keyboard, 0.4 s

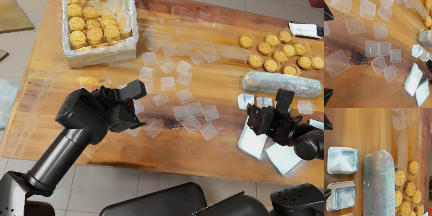R 551 887 388, 4 71 71, 100 0 -5, 85. L 60 830 318, 69 71 16, 23 0 -97, 98. Camera 990, 15 92 37, 99 -16 0

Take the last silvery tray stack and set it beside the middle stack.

esc
